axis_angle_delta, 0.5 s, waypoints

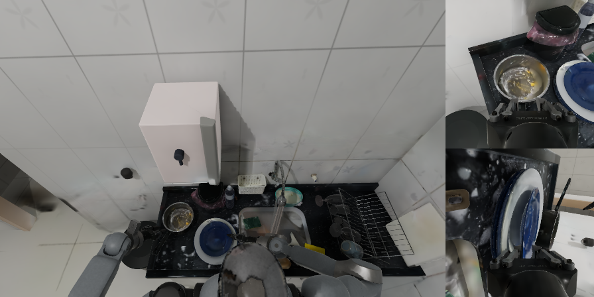R 351 47 62, 34 84 -42, -2 45 89, 21. L 353 404 176, 53 -33 -78, -42 -90 9, 35. Camera -67 41 1305, 65 3 -76, 1 -100 -3

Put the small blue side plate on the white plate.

right position: -0.8 -1.0 -0.1; rotation: -0.93 0.37 -0.01 14.9; gripper: 2.6
left position: 0.0 0.0 0.0; gripper: 3.6
